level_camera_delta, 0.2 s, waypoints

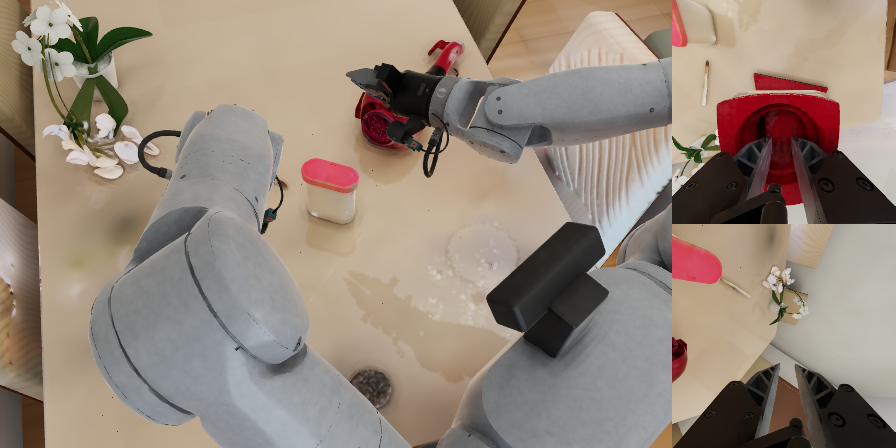R 29 795 775, -80 24 56, -44 -86 -26, 17. L -194 817 506, -32 93 19, -16 15 -98, 19. Camera 1106, 0 84 54, 100 0 0

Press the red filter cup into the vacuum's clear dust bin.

R500500500500500500501 L496505500500500500481
